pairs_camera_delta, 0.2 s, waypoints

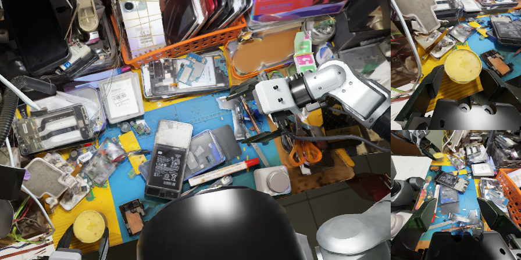R 80 -21 606, -81 35 48, -30 -94 19, 78. L -208 200 659, 10 -75 65, 99 12 -2, 62. Camera 707, 0 -19 -98

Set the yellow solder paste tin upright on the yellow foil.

R: rotation rx=-0.2 ry=+0.1 rz=+0.1 | L: position x=-1 y=+11 z=+9 rotation rx=-1.9 ry=+0.3 rz=-0.6 grip=-12
